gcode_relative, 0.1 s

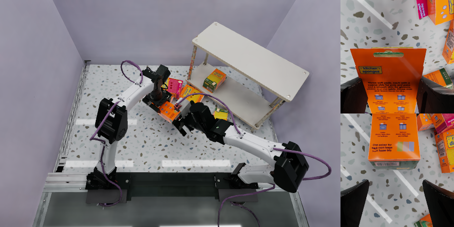R 264 -47 152, 59 53 -60, 75 -65 16, 86. L 350 48 119, 10 -10 -99, 74 -65 15, 65. Camera -139 44 962, 47 -3 -88, -1 -100 3

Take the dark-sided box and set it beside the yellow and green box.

T1 G91 G1 X1.6 Y2.5 Z0.2 A0.1 B-0.4 C0.2 S86.6
T2 G91 G1 X0.0 Y0.0 Z0.0 A0.0 B0.0 C0.0 S61.3
